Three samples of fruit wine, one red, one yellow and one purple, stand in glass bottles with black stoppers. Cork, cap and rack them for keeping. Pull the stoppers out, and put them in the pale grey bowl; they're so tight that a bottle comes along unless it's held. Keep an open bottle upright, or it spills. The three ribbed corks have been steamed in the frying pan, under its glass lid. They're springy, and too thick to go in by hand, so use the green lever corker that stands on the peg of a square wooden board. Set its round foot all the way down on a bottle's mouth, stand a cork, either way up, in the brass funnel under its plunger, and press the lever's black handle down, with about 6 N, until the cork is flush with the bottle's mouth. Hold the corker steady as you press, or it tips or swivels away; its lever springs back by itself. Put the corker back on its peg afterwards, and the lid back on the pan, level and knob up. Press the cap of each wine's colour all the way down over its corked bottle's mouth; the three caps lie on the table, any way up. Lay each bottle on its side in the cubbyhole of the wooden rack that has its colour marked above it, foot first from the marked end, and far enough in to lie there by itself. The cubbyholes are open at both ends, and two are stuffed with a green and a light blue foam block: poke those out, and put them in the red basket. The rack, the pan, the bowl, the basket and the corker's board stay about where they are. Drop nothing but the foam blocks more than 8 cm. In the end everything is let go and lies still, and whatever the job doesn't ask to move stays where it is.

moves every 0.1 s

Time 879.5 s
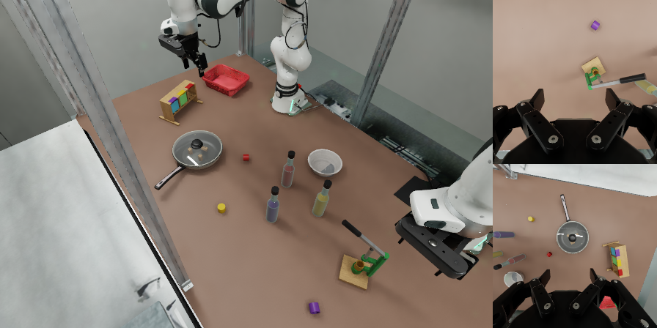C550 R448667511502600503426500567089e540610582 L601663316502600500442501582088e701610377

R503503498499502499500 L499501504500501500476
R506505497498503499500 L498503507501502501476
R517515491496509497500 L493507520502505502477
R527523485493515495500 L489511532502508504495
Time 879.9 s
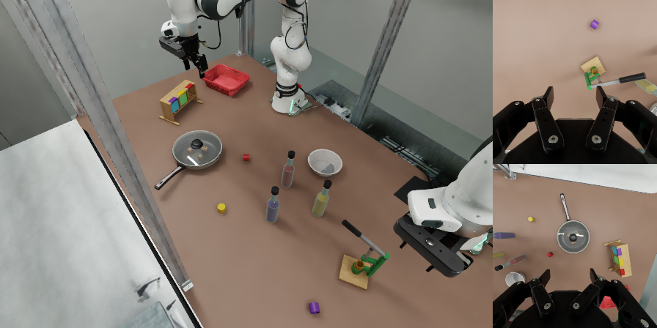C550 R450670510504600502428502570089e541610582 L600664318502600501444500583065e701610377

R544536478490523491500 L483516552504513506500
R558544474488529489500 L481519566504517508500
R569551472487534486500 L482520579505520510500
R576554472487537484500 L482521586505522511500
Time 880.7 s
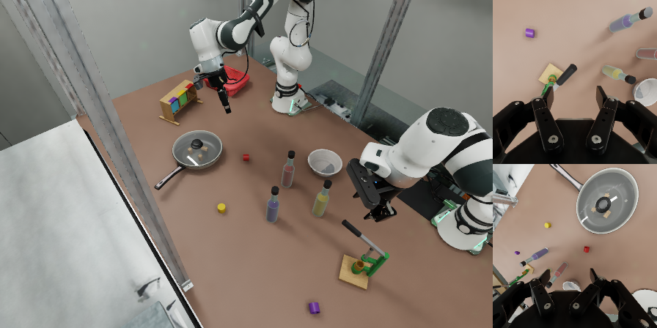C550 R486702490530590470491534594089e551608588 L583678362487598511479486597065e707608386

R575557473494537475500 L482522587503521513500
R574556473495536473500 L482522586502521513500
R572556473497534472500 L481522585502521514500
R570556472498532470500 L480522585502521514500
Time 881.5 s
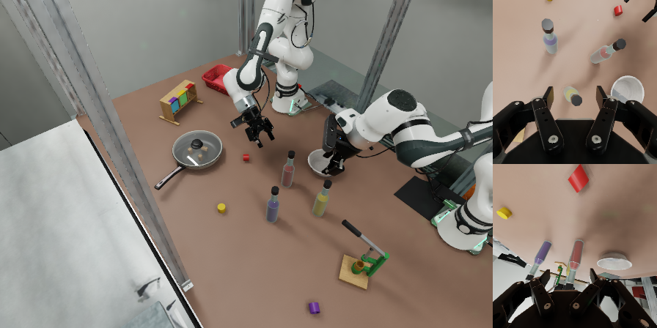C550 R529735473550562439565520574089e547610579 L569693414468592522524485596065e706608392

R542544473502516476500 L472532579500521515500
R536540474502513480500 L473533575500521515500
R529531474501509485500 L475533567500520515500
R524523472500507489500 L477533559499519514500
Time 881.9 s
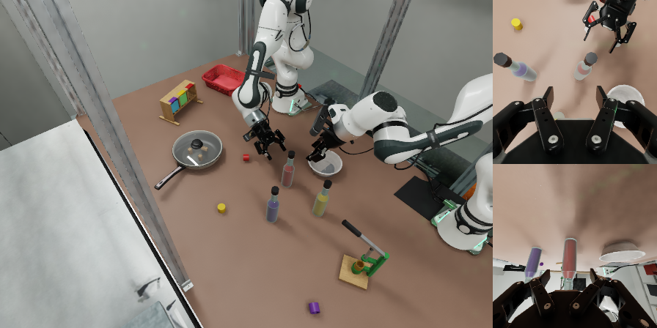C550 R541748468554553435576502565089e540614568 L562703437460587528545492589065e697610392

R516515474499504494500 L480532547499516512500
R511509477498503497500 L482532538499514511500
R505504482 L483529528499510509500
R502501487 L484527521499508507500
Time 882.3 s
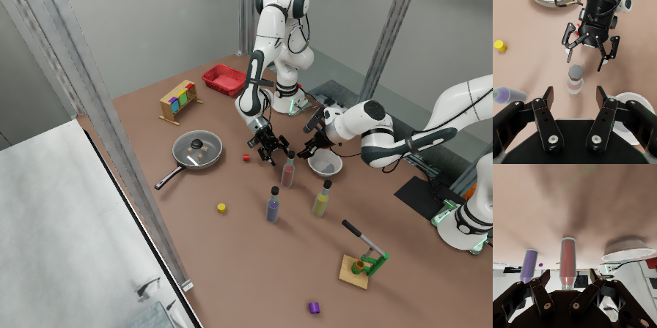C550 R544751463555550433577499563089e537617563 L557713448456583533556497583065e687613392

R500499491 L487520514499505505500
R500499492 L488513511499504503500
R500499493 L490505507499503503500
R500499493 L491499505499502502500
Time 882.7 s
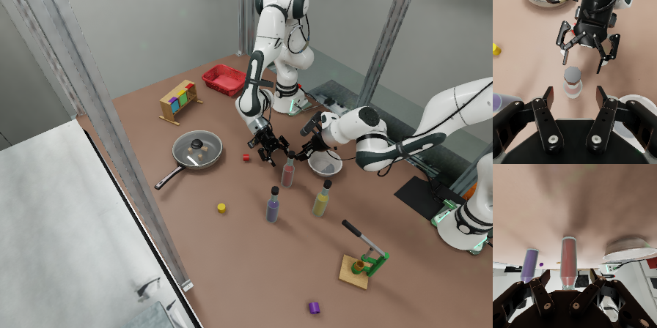C550 R544751462555550433578499563089e536617562 L556719450455583534558498581065e682616392

R500499494 L492496503
R500500496 L493496503
R500501498 L493496503
L494497503
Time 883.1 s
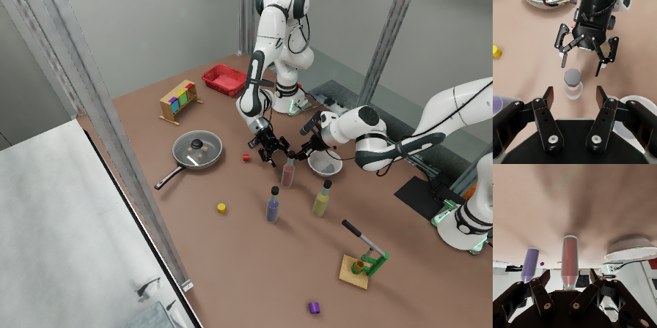C550 R545751461554550432578500562089e537617562 L555718451455582534559499581065e682616392

L495498502
L496500501
L497501500
hold
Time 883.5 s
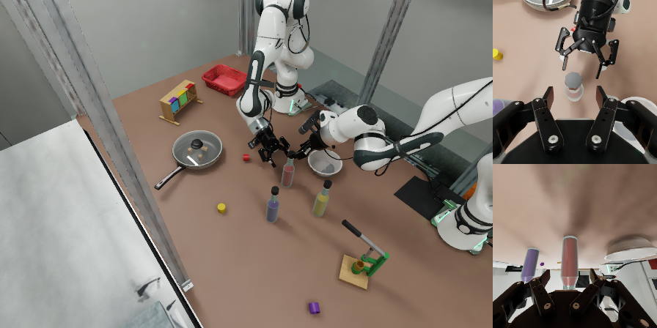C550 R545751461554550432578500562089e537618562 L554718451454582534560500580065e681616392

hold
hold
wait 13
R501501497 L499502501
R503503494 L498504502
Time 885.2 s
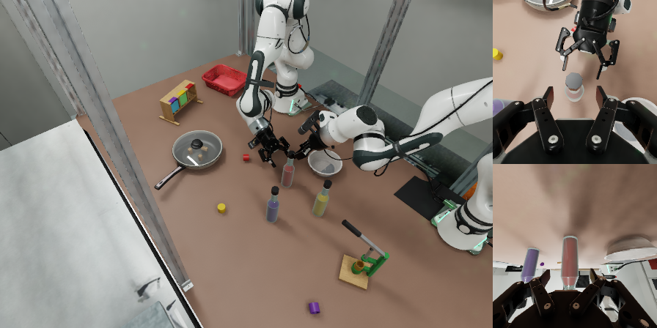C550 R545751461554550432578500562089e536618561 L553718451454582534559500580065e680617392

R508508486 L493510505
R513513480 L489517507
R518518476 L486522509
R521520475 L483525511
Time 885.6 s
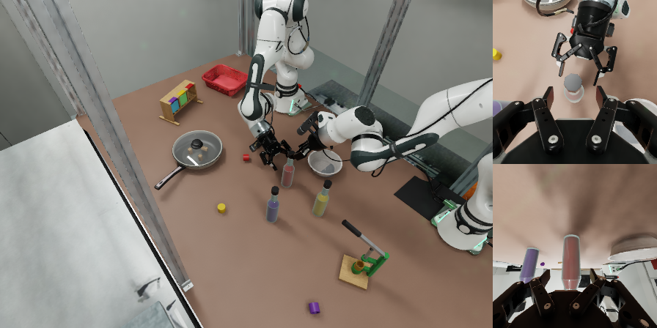C550 R547753457553549431579501562089e535620559 L552721452454582533559501580065e678618393

R518518479 L484522509
R514514484 L486517508
R508509489 L489511505
R505504494 L492505503
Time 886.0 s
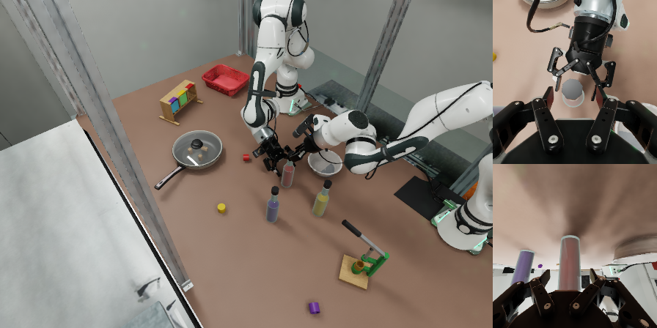C550 R550757453554549432578500562089e534623554 L550726454454582534560500580065e674620394

R503502496 L494503501
R503500498 L496502501
R504500498 L496502500
R504500498 L496503500
R504500499501500501460 L497503501501500501460
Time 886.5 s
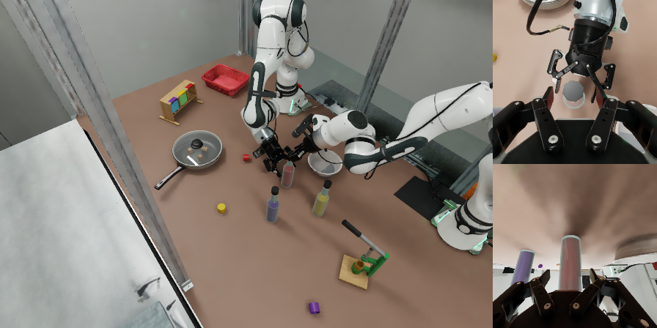C550 R550757452554550432578500562088e534623553 L549726454454582534559500580064e673621394

R503501499501500500460 L497503501501500501460
R502500500500500500460 L498502501501501500460
R500500500500500500460 L499501501500501500460
R499500500500500500460 L500499501500501500471
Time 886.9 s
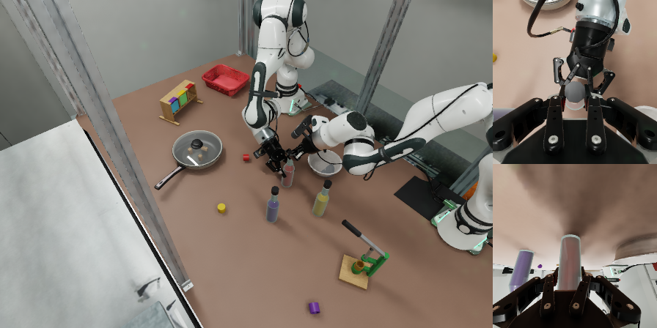C550 R551757452553550432578500562051e534623553 L548726454454582534559500581029e672621394

R500500501500500500460 L501499501500501500471
R500500501500500500460 L501499501500501500471
R500500501500500500460
hold
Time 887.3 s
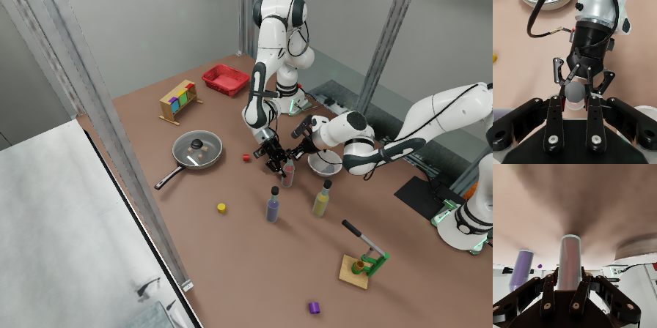C550 R551757452553550432578500562051e534623553 L548726454454582534559500581029e672621394

hold
hold
hold
hold
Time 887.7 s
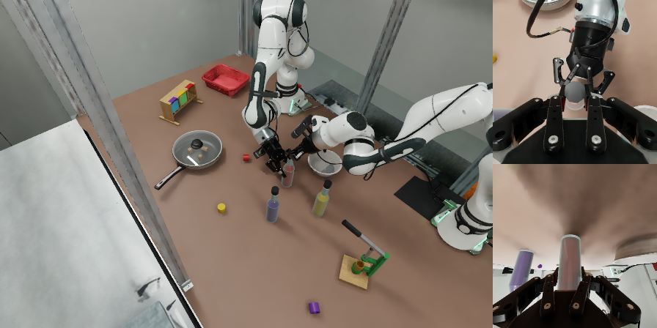C550 R551757452553550432578500562051e534623553 L548726454454582534560501580029e672621393

hold
hold
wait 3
R500501501 L501497501
R500503501 L501494501
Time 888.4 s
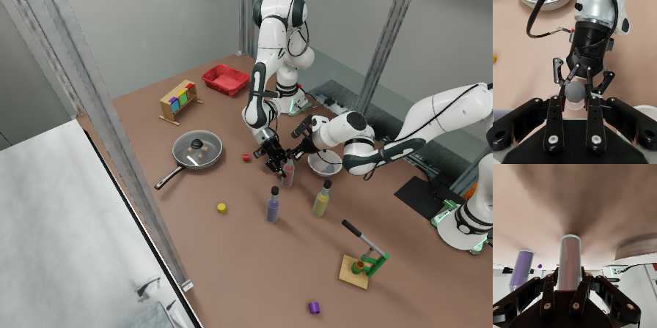C550 R551757452553550432578500562051e534623553 L548726454454582534560500580029e672621393

R500506501 L501488500
R500510501 L501481500
R500514501 L501474500
R500517501 L501467500
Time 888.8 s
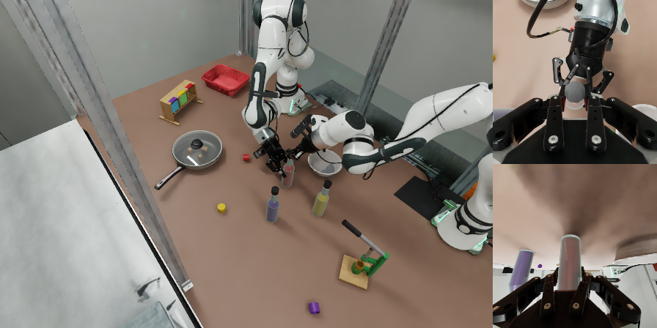C550 R551757451553550432578501562051e534623553 L548726454456583534560499580029e673621393

R500519501 L501458501
R500520502 L500450501
R499520502 L500440501501499503490
R498520503 L499433500501498504490
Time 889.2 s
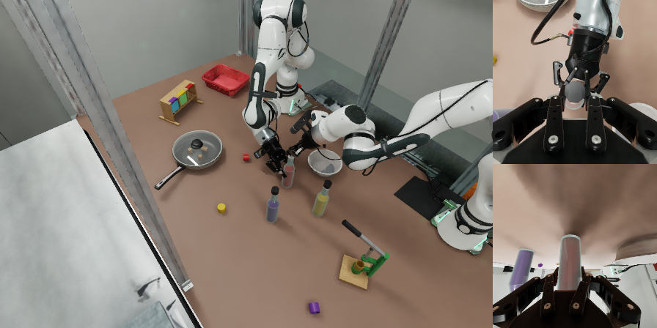C550 R551757451553549431579502562051e534623553 L548719455457583535561499579029e675619393

R499520503 L500441499501498504490
R499520503 L501452498500498503490
R499520503 L504471496
R498520503 L505488493
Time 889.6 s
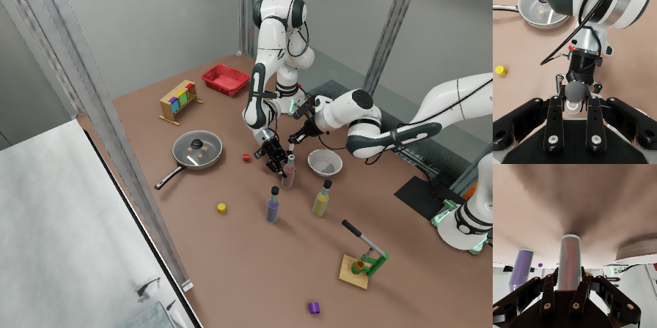C550 R551757451553549431579501562051e534624553 L548705457454581536562501578029e681616393

R498520504 L504498491500497499490
R498520504 L503501491500496499490
R498520504 L503501491500496499490
R498520504 L503501491500497499490
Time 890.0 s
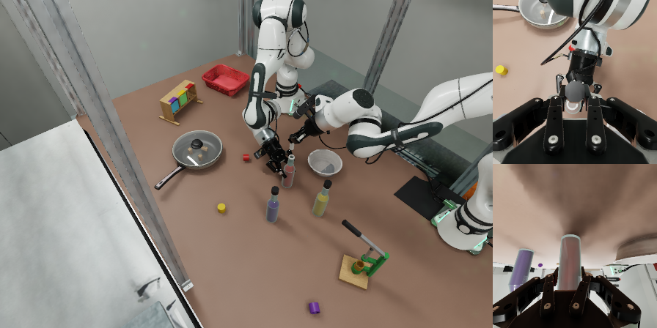C550 R551757451553549431579501562051e534624553 L548705457454581536561500579029e681616393

R498520504 L503501492
R498520504 L504501493
R498520504 L504500495
R498520504 L504499496
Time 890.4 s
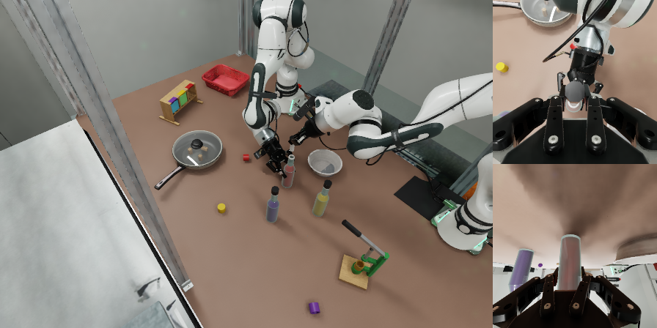C550 R551757451553549431579501562051e534624553 L548706455454582535560499580029e681616393

R498520504 L503498497
R498520504 L502498498
R498520504
R498520504
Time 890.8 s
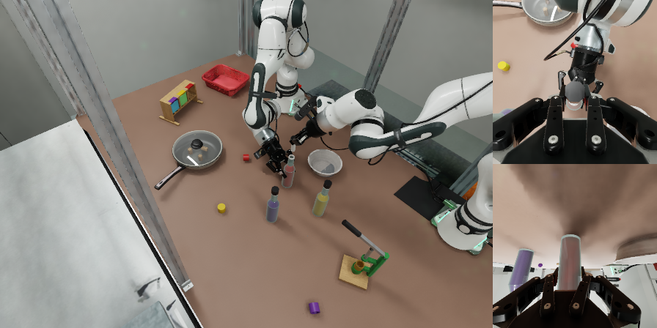C550 R551757451553549431579501562051e534624553 L549705454454582534560500580029e683615393

R498520504
R498520504 L499501501
R498520504 L499501501
R498520504 L499501502
R498520504 L499501502
R498520504 L499501502
R498520504 L499501502
R498520504 L499501502
R498520504 L499501501
R498520504 L498501501
R498520504 L498501501
R498520504 L498501501
R498518504 L499499501501498499490
R498516504 L500498502502497497490
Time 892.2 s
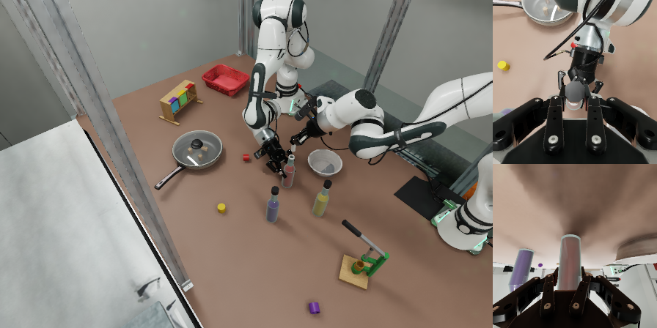C550 R551757451553549431579501562051e534624553 L549705454454582534559500581029e683615393

R498511504 L505496504506492492490
R498506504 L509494507508487487490
R498504504 L518496512513479480490
R498502504 L526498517516472474490
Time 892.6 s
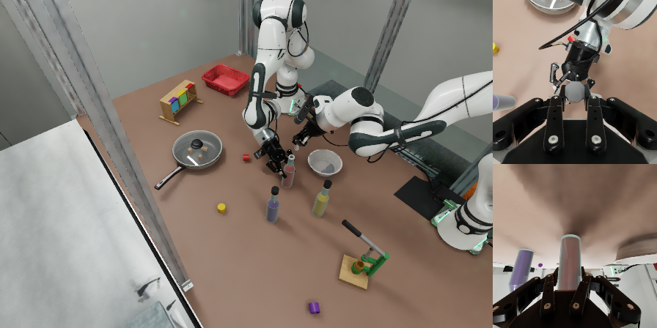C550 R551757451553549431579501562051e534624553 L552706457461585535545484588029e683615394

R498502504 L536508521517466469490
R498502504 L544516522517462465490
R498502504 L549527523516459463490
R498502504 L551535522514458461490
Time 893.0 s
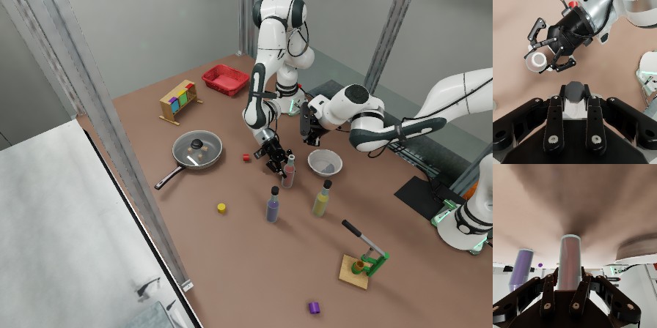C550 R551757451553549431579501562051e534624553 L565712464478589539499460592029e683615395

R498502504502499500538 L553544520511457460490
R498502504502499500538 L553551518509456460490
R498502504502499500538 L549557517506457460490
R500500503501499499529 L546560516504459461490
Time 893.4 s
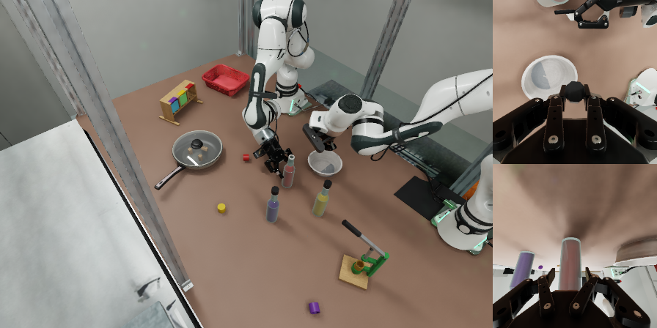C550 R550759452553551432579501562077e534624553 L582726470498591542444464575029e681617397

R502497501500499499517 L540559513502462463490
R502497500499499499505 L534556511500465466490
R500495502 L526550508499471471490
R497493504 L520545507499475475490
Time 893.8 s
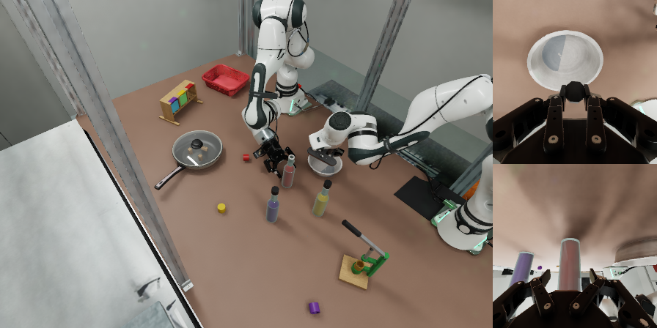C550 R551759452553551433578500562088e534623553 L592743473513589544414489549029e674621398

R492487511 L513539505499481481490
R487482517 L507535505499486486490
R483474525 L502532504500491491490
R480469531 L498530505501495495490
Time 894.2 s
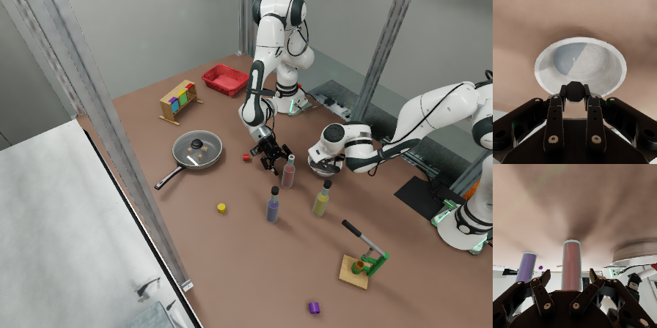C550 R546757456554552433578500563088e534622556 L597754473520587544407503537029e669625399

R480468537 L495529506501497498490
R482469541 L493528506
R481471533497500498500 L493524506
R480472523496500497500 L493520506
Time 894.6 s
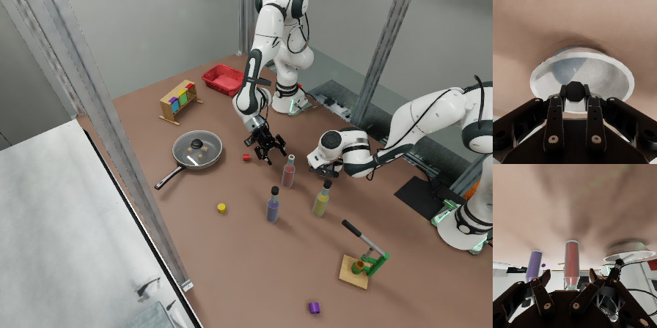C550 R539750466554551433578500563088e536617564 L597762473521587544407505535029e664628400

R476474496494500495500 L493514505
R471477473492500494500 L493509505
R470484445492500494500 L493505504502500501514
R468492424492500494500 L493502504502500501512
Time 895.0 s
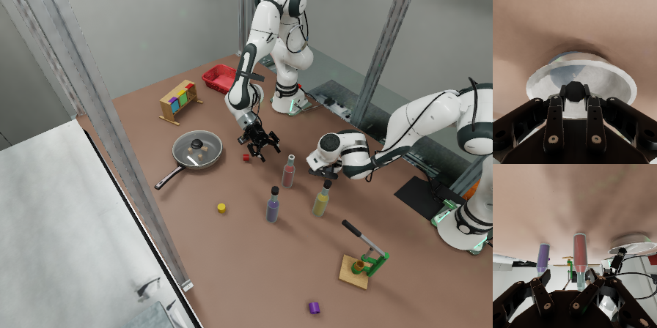C550 R531743461555545430579500562088e534617565 L597764473521587544406505535032e663630400

R471504413493499494500 L494498504502501501512
R474514409493499494500 L494494504
R480522414494499495500 L495483504
R483525419495499495500 L496474504
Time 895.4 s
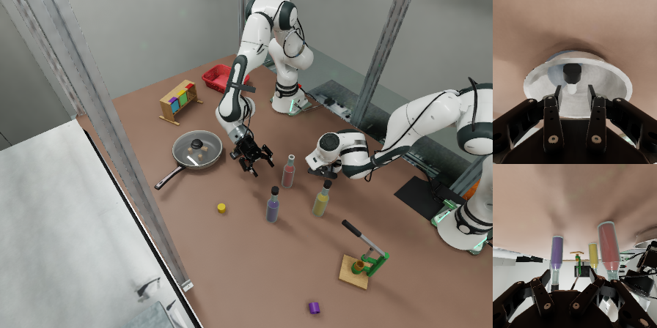C550 R523744439557539427579500562088e525627554 L595763474521587545406504535041e663629400

R488524429496499496500 L497460502501499501500
R492522436497499497500 L498449499500498501500
R497519447497500498500 L496439492498493501524
R502516454 L494434486497490501524
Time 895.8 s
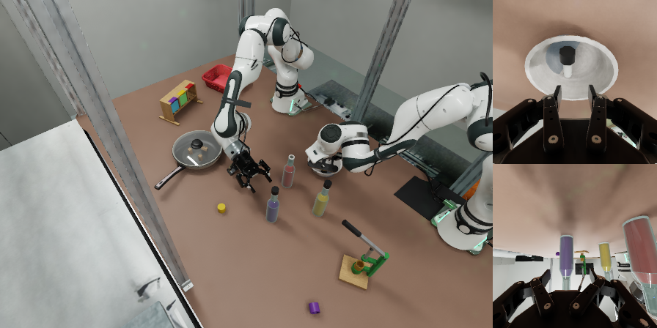C550 R521749424559535427578499562088e519638544 L593751474518587546405503531049e668625400

R505513465 L487433473496483501522
R506510472 L482434462495479501509
R504507479 L474442448494474502500
R502505485 L468448439494470502500
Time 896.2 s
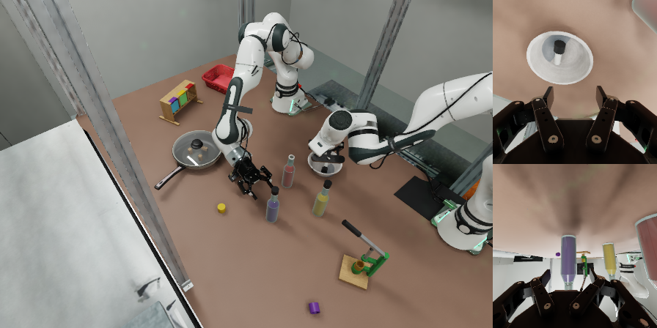C550 R523751418559535427578499563088e519642541 L584732466506589546400502509065e678618397

R500504488 L461460431495468502500
R499504489 L456470425496467502500
R499504490 L451481422497467503500
R499504490 L449487422498466503500
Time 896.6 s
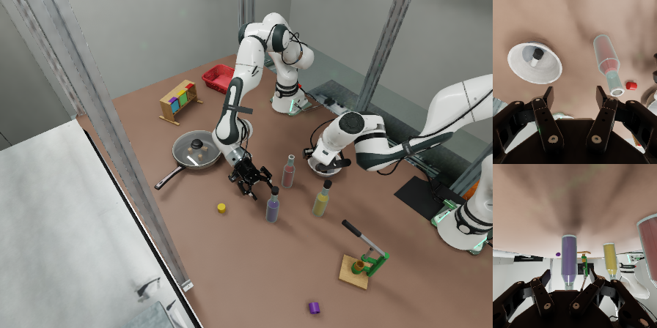C550 R523752417559535427578500563088e519643541 L569721445489589544403500475065e684615393

R500504491 L448491424499467504500
R501503492 L447491427501467504500
R500501495 L448490431503469504500
R500500497 L447489435505470504500
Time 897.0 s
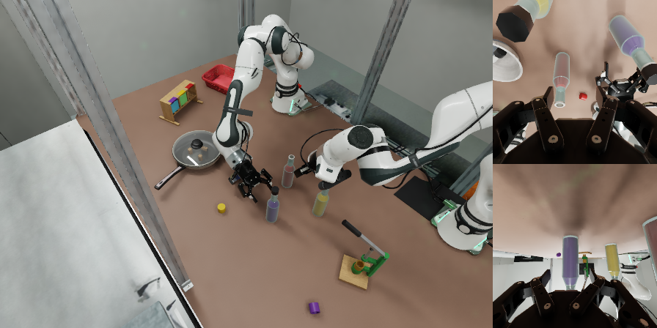C550 R523753415559535427578500563088e518644540 L555718423471588538417497444065e683615390

R499498499 L449489443507473504500
R499497500 L450490450508476504500
R499498500 L455494461508480503500
R500498501 L459498469507483503500
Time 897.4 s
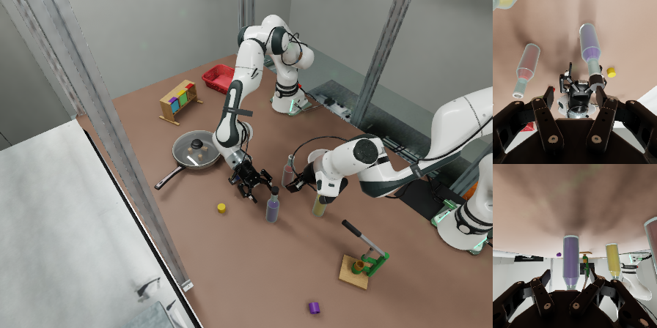C550 R523753415559534427578500562088e518645539 L543714407459584535433498426065e680617387

R500498501 L465504481505488502500
R500498501 L470509489504491502500
R500499502 L476512497503495501500
R501499502 L480513500502497501500
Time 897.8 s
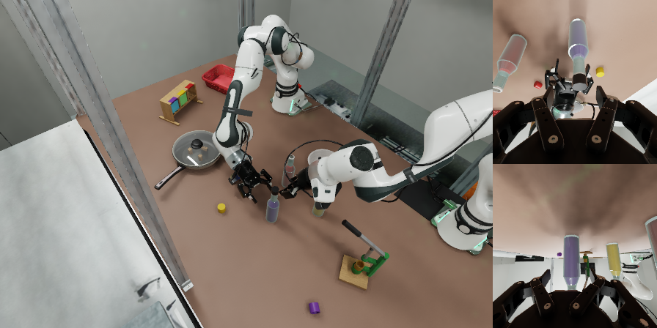C550 R523753415558534426579499562088e518645539 L537716404455583534439500421065e676619387

R501499502 L484509501
R501499502 L487505501
R501499502 L490502501
R501499502 L491500502
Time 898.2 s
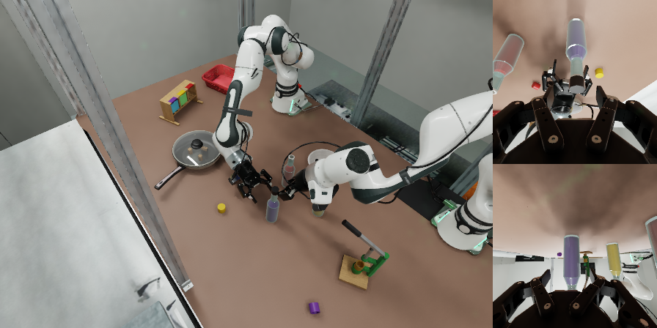C550 R523753415558534426579499562088e518645539 L535717404455583534440500420065e674620387

R501499502 L492500502
R501499502 L493501501
R501499502 L495502500
R500500502 L497502499
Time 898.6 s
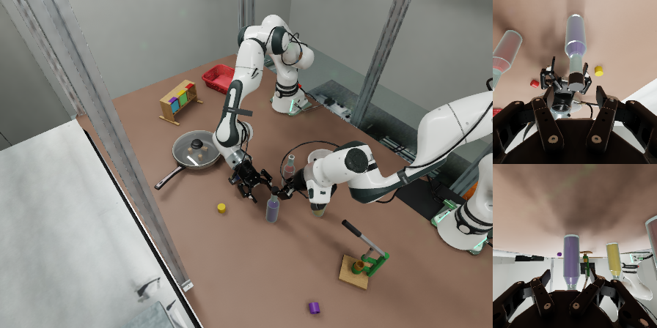C550 R523752415558534426579500562088e518645539 L534717404454582534440500420065e673621387

R500500502 L498501498
hold
hold
L502499500
